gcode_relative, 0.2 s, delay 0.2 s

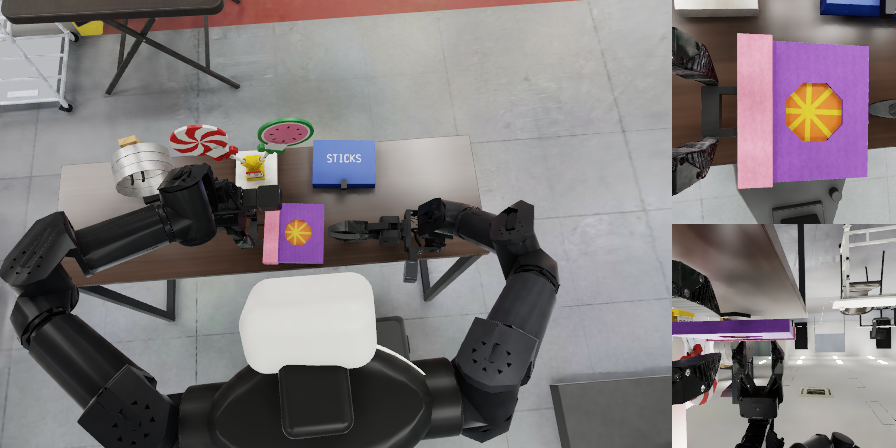R 384 -45 98, 10 100 1, 0 -1 100, 39. L 403 144 105, -3 -18 -98, -99 11 1, 52. Camera 38 -32 1269, 30 -2 -95, -11 -99 -1

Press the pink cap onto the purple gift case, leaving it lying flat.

T1 G91 G1 X-0.5 Y-5.0 Z-0.4 A0.0 B0.0 C0.0 S40.2
T2 G91 G1 X4.0 Y1.9 Z-10.5 A0.0 B0.0 C0.0 S10.7
